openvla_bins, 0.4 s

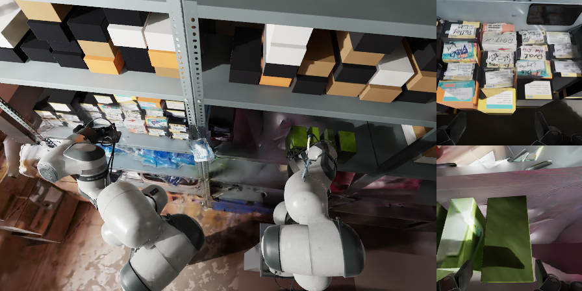R 406 27 1163, 10 -43 90, -99 -16 4, 82. L -482 -91 995, 5 -49 87, -100 -8 1, 89. Camera 1520, 2 -49 -87

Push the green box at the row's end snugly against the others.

146 137 117 104 118 168 139 128 128 128 128 128 128 255
